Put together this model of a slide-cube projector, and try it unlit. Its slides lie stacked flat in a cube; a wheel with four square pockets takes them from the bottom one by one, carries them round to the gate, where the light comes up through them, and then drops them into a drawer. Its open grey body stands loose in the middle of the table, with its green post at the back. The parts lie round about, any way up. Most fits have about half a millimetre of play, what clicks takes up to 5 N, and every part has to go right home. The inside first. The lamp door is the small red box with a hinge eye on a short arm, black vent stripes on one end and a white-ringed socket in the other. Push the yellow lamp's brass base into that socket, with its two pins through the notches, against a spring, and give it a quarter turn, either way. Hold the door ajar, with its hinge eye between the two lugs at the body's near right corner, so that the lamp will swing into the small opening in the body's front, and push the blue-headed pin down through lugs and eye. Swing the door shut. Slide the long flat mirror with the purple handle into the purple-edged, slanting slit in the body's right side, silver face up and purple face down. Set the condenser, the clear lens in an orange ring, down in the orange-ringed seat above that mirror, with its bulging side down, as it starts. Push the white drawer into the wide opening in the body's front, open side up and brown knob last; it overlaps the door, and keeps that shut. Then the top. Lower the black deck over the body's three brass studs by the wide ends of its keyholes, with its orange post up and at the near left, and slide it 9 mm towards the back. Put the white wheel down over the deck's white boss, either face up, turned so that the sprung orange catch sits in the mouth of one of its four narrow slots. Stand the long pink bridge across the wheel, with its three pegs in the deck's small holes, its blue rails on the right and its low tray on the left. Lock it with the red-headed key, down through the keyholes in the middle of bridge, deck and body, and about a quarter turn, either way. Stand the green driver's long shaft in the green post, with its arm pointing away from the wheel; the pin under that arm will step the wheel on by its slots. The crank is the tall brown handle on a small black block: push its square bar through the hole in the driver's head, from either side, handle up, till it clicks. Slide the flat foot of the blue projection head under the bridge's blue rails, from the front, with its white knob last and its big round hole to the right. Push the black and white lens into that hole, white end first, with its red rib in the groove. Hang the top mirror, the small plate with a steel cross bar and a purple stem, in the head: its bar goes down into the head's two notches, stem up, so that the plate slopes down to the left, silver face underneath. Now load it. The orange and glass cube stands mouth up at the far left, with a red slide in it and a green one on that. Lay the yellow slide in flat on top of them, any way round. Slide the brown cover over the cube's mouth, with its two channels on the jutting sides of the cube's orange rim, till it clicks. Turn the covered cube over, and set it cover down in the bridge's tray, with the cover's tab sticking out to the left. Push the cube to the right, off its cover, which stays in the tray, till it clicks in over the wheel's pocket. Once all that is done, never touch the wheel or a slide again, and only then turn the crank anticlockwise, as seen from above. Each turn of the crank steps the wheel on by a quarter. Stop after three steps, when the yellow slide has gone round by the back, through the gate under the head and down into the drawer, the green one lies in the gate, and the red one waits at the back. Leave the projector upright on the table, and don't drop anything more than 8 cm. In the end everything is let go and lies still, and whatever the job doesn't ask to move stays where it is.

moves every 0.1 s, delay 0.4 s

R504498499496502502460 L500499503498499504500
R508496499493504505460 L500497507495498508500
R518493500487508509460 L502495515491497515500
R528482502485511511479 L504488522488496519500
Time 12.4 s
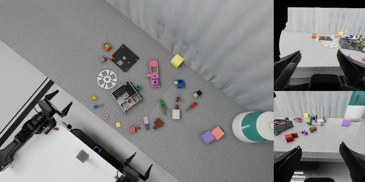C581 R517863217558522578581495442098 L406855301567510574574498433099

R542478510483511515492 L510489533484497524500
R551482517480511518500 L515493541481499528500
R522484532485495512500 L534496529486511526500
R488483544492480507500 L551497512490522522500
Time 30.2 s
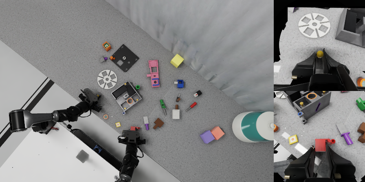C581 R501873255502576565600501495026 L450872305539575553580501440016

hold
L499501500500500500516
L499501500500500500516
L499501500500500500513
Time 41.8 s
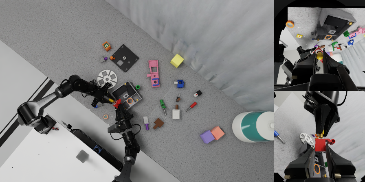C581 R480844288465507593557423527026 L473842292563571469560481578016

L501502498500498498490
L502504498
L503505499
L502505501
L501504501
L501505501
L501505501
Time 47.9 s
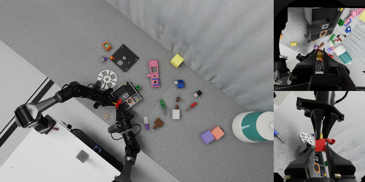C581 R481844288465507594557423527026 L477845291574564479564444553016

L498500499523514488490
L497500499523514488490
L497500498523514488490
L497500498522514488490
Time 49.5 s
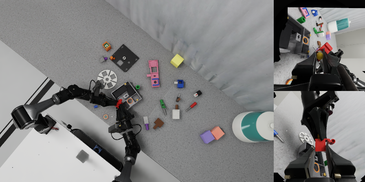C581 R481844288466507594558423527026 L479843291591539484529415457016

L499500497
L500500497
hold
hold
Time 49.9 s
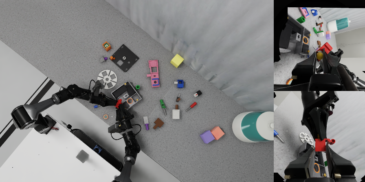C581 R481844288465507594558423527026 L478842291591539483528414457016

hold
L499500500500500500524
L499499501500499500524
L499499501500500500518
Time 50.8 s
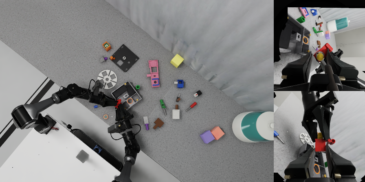C581 R480844288465506593557423527026 L478842292591538482528414457038

R502501500
hold
L494498501
L488495502
L479492504
L473489505
L480491503
L489495500
L496499500
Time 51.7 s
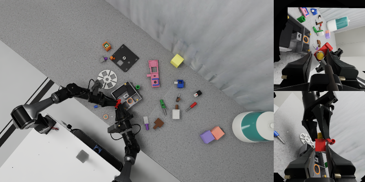C581 R480844288464506593557423527026 L475842292591538481527414457038

hold
hold
hold
hold
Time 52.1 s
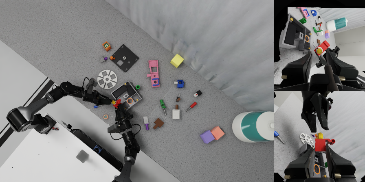C581 R480844288464506593557423527026 L471839293591538481527414457038

hold
hold
hold
R502498502499504498490 L498503499502502503494
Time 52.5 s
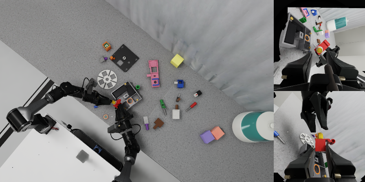C581 R480844288464507593557423527026 L470839293590538481527414457038

R504495505498508495490 L495506497505506505494
R505492503494516491490 L487512495511511512500
R505489500491521489490 L482516495515516516500
R509492483482523493490 L475524495520518521500
R512497466474523498490 L470529496524519524500
R510505454468516507490 L468533498528518526500
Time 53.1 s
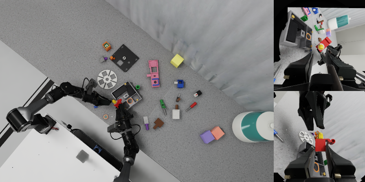C581 R481844289472512595556421526026 L469842291587544478529417452033

R506511452467510513490 L467532499531517525500
R499510465476503512490 L479521502523511516500
R493522475476497514490 L480520505525509514500
R492534481473495517490 L479523506530509514500
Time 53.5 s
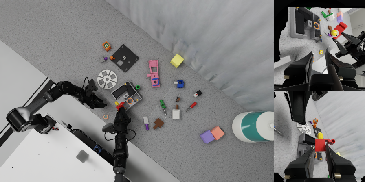C581 R485842280498536593560425530026 L459850289568569474534440428033

R493547486469494522490 L479526508534509513500
R491557490467494525490 L481527511534508511500
R490554493472493526490 L493526514526505505500
R488547493476493526490 L504525516518503501500
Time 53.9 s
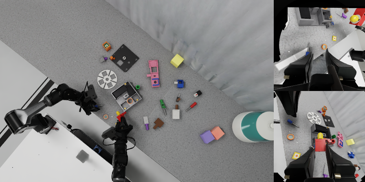C581 R485847269492559580573449545026 L449857285548586484530467411033

R487537494484493520490 L510516515511502497500
R486531493489493515490 L511508514508501497500
R486521492493494510490 L511504513508501497500
R485514490494494508490 L510503513507502497500
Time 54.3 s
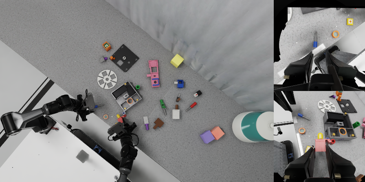C581 R484862268473575561581484556026 L442866285536593502525493404033

R484511489494494507490 L510503513507502497500
R485509489494494506490 L510503513507502498500
R485509488494494506490 L508502511506501498500
R485509488494495506490 L506501508505501498500
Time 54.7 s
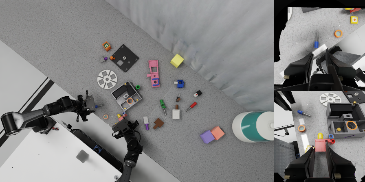C581 R485868269467575558582493557026 L442867285537593503525494403033

R486507489495495505490 L504499504503501498500
R489505492496496504490 L502499501
R492503495497497503490
R495501497
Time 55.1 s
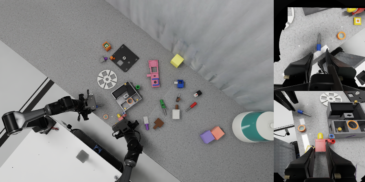C581 R484869268465575556582495558026 L444868288538592508524498403033

R498500499
hold
hold
hold
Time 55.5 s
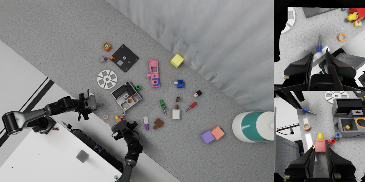C581 R481870266461576552580500560026 L445868288539592508524499403033

L501505501
L503510501499499500500
L504514501
L504515501
L504513500
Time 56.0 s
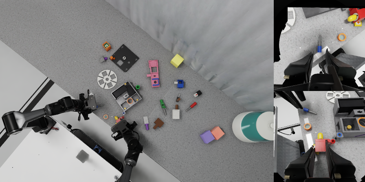C581 R481870266460576552580500561026 L445868288539592508524499403033

L504510499
L504507499
L503506499
L502504499
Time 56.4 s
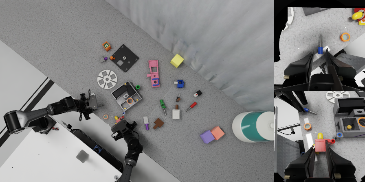C581 R481870266460576552580500561026 L446873289538592509524499403033

L501502499
hold
hold
hold
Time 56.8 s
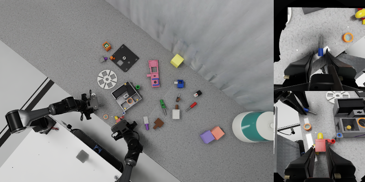C581 R481870266460576552580500561026 L446875289538592509524499403033

hold
hold
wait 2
L500500500500500500468
L500500500500500500468
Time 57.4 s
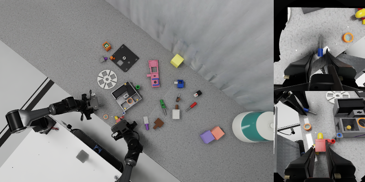C581 R481870266460576552580500561026 L447875289539592508524498403033

L500500500500500500483
L500500500500500500489
L500500500500500500489
L500500500500500500489
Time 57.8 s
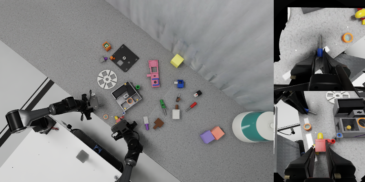C581 R481870266460576552580500561026 L447875288539592508524498403012

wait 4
L499490500
L499480500
L504475498493491498490
L511473497486482496490
L518476495479473495490
L522478494474469494490
L523481494471467495490
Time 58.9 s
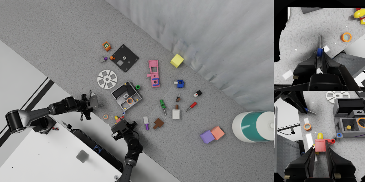C581 R481870266460576552580500561026 L447873288538592507525497403012

L524482494470467495490
L525481493469467496490
L526481493468467496490
L526480492467468497490
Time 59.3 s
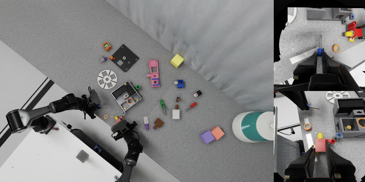C581 R481870266460576552580500561026 L453867287543590497552473419012

L526479492467468497490
L526478491466469498490
L525477490466470498490
L525476490465471498490
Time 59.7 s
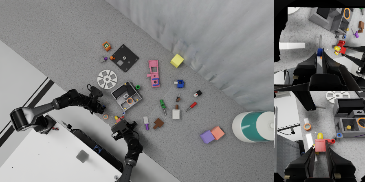C581 R481870266460576552580500561026 L460864286548586486575451456012

L525475490464471498490
L526474490463472499490
L526473490462472499490
L526471490462473499490
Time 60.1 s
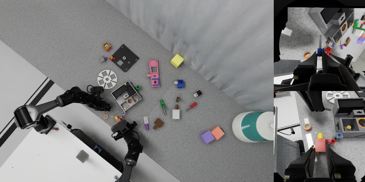C581 R481870266460576552580500561026 L468860284556580476582443502012

L526470489461474499490
L527469490461475499490
L527469490460476499490
L525471489462479499490
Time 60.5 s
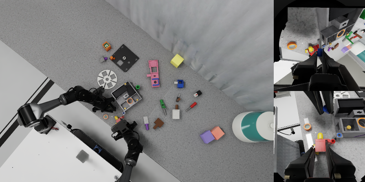C581 R481870266460576552580500561026 L475857282563571468575454547012

L522472487465482498490
L515480488474488498490
L510488489482493497490
L505489490489498496490
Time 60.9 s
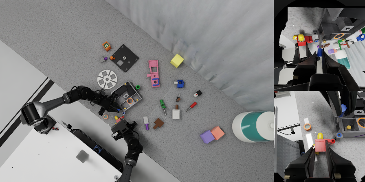C581 R481870266460576552580500561026 L484854281572560464556481580012

L503488490492500496490
L501486492495501496490
L501483492496501496490
L501482492496501496490
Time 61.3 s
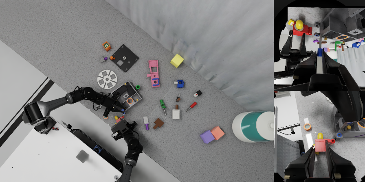C581 R481870266460576552580500561026 L487854279576554462546498589012

L501482492496501496490
L501483493497501496490
L500485495497501496490
L500488496498501497490
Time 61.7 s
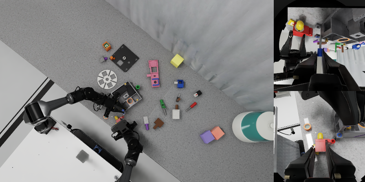C581 R481870266460576552580500561026 L488855279576553462545499589012

L499493496
L499497497
L499499498
hold
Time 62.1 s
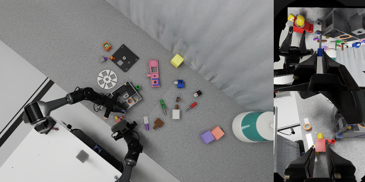C581 R481870266460576552580500561026 L488852278578550462544500590013

hold
hold
hold
hold
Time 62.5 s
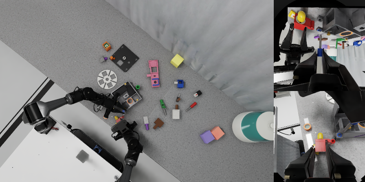C581 R481870266460576552580500561026 L488850278578549460545500589012

R500501501
R500502503500499499490
R500502504
R500501505
R500500504
R500500504
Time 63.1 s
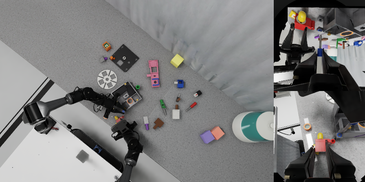C581 R481870267460576552580500561026 L488851278577549460546500589012

R500500503
hold
hold
hold
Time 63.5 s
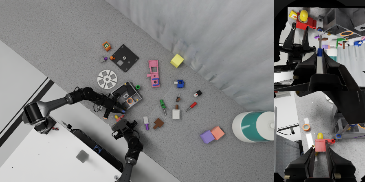C581 R481870268460576552579500561026 L488851278577549460546500589012

hold
hold
hold
hold
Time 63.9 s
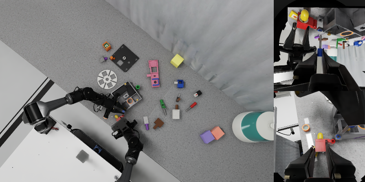C581 R481871268460576551579500561026 L488851278577549460546500589012

R501500501
R502500502
R502500502
R503500502
R502500501
R501500502
R502500501
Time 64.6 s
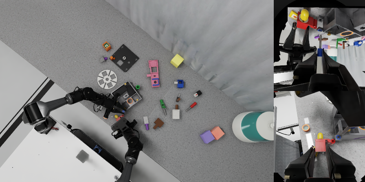C581 R481871269460576551579500561026 L488851278577549460546500589012

R502501501
R502501501
R502500502
R502500503
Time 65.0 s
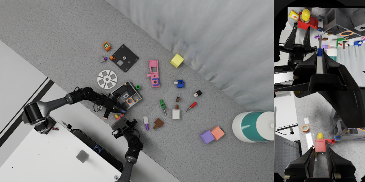C581 R481871269460576551579500562026 L488851278577549460546500589012

R502500504
R503500504
R503500504
R502500503
R502500503
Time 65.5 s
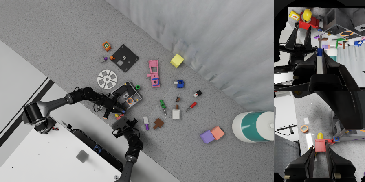C581 R482871270460576552579499562026 L488851278577549460546500589012

R502500502
hold
hold
hold
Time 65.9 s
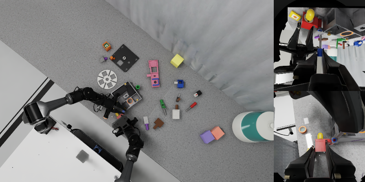C581 R482871272460576552579499562026 L488851278577549460546500589012

hold
L499502499500508500490
L499504499499516501490
L499505499499518501490
L498506499499516501490
L498505498500510500490
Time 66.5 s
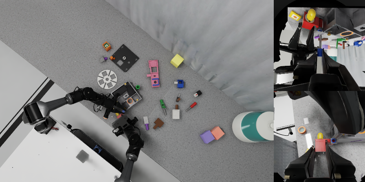C581 R482871272460576552579499562026 L488851277577549459547501588012

L498503498500505500490
L498500498
L499498499
L499497499
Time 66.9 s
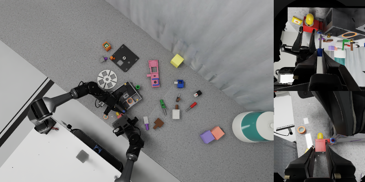C581 R483871272461576552579499561026 L488853277567550445562502578012

L499497499
L499497499
L499498499
L500498499
L500498499
hold
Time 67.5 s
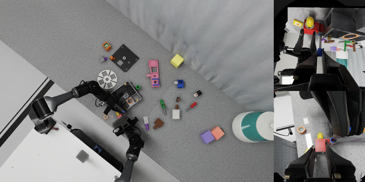C581 R483871272461576552579499561026 L488854277566550445563502577012

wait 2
L499499499
L499499498
L499499498
L499500498
hold
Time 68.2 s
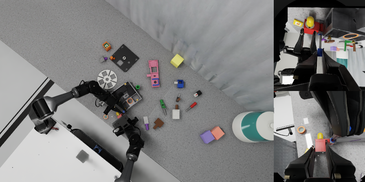C581 R483871272461576552579499561026 L488854277567550444563502577012

hold
hold
hold
hold
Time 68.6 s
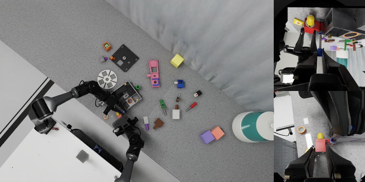C581 R483871272461576552579499561026 L488853277567550444563502578012

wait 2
L500502500
L501503499500499499490
L501503499
L501502500
hold
L502501500
L502501501
L501502501
